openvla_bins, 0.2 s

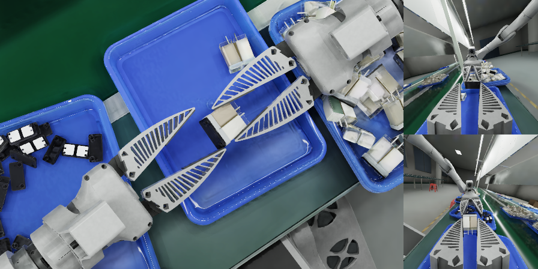R 41 -22 631, -81 57 13, -58 -81 -5, 42. L -2 2 622, 75 -60 26, 60 79 9, 56. Camera 767, 0 -20 -98

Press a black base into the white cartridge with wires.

127 127 128 128 128 128 67 128 129 128 128 128 128 35
